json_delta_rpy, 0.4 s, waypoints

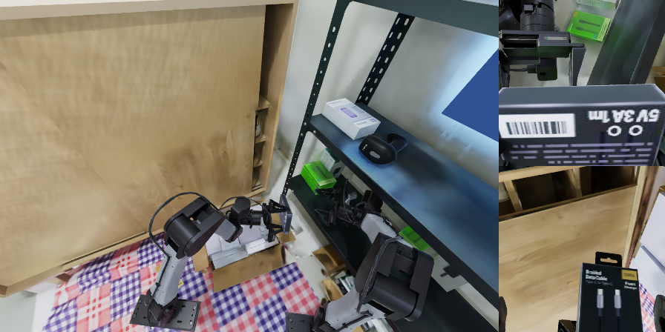R 399 -261 546, 58 73 -37, -36 -17 -92, 97. L 323 -129 512, 9 -99 -5, -44 0 -90, 89. Camera -45 -4 1214, 67 4 -74, 10 -99 3

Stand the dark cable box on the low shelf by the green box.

{"right": {"position": {"x": 0.4, "y": 63.1, "z": 14.3}, "rotation": {"roll": 10.3, "pitch": -0.6, "yaw": 6.2}, "grip": 1.00}, "left": {"position": {"x": 31.0, "y": -2.9, "z": 46.6}, "rotation": {"roll": -6.2, "pitch": -4.3, "yaw": -4.2}, "grip": 0.84}}
